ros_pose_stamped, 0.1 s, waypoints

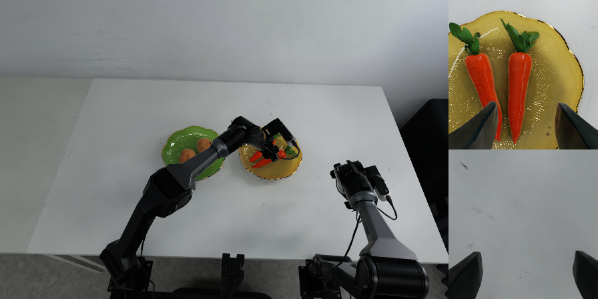R 229 -387 142, 21 -38 -90, -95 -29 -10, 73. L 378 -153 150, 26 -48 -84, -88 -47 -1, 46. Camera -117 16 935, 53 -1 -85, 1 -100 2
right_pose: {position: {x: 0.2288, y: -0.3867, z: 0.1425}, orientation: {x: 0.777, y: -0.589, z: 0.203, w: 0.089}}
right_gripper: {position: 0.0734}
left_pose: {position: {x: 0.3780, y: -0.1527, z: 0.1498}, orientation: {x: 0.822, y: -0.494, z: 0.245, w: 0.143}}
left_gripper: {position: 0.0457}

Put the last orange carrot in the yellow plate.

right_pose: {position: {x: 0.2289, y: -0.3868, z: 0.1417}, orientation: {x: 0.777, y: -0.589, z: 0.203, w: 0.091}}
right_gripper: {position: 0.0737}
left_pose: {position: {x: 0.3780, y: -0.1472, z: 0.1496}, orientation: {x: 0.823, y: -0.497, z: 0.241, w: 0.136}}
left_gripper: {position: 0.0466}
